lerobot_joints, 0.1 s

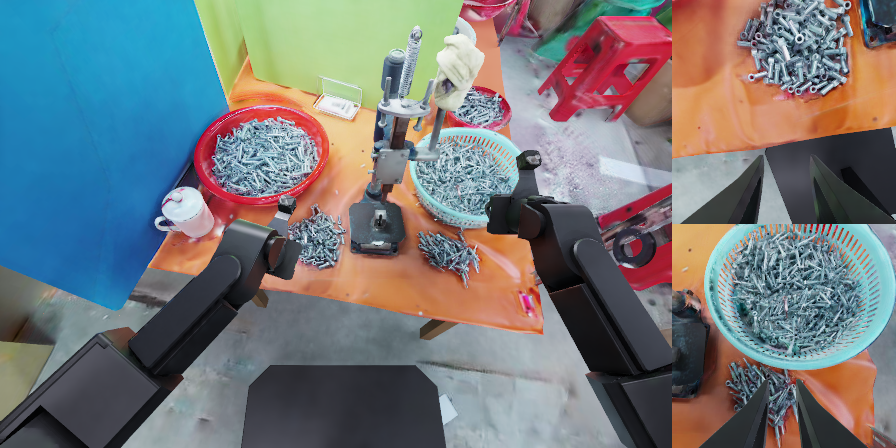R joints -1 26 12 -101 -24 -15 56, 537 -288 179, 65 0 -76, 0 -100 0, 20. L joints 7 -21 -38 101 20 20 -78, 450 131 120, 25 -9 -96, -32 -95 1, 35. Torso joints 40. Base. Camera 217 24 674, 50 0 -87, 0 -100 0
{"right_j1.pos": -1.4, "right_j2.pos": 25.6, "right_j3.pos": 11.5, "right_j4.pos": -101.0, "right_j5.pos": -23.9, "right_j6.pos": -15.0, "right_j7.pos": 56.1, "right_grip.pos": 20, "left_j1.pos": 7.0, "left_j2.pos": -20.9, "left_j3.pos": -37.8, "left_j4.pos": 101.3, "left_j5.pos": 19.9, "left_j6.pos": 20.4, "left_j7.pos": -78.4, "left_grip.pos": 35, "t1.pos": 40.0, "forward.pos": 0.0, "left.pos": 0.0, "turn_left.pos": 0.0}

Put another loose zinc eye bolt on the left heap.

{"right_j1.pos": -1.4, "right_j2.pos": 25.6, "right_j3.pos": 11.5, "right_j4.pos": -101.0, "right_j5.pos": -23.9, "right_j6.pos": -15.0, "right_j7.pos": 56.1, "right_grip.pos": 20, "left_j1.pos": 7.0, "left_j2.pos": -22.7, "left_j3.pos": -39.2, "left_j4.pos": 102.3, "left_j5.pos": 20.4, "left_j6.pos": 21.4, "left_j7.pos": -78.2, "left_grip.pos": 36, "t1.pos": 40.0, "forward.pos": 0.0, "left.pos": 0.0, "turn_left.pos": 0.0}
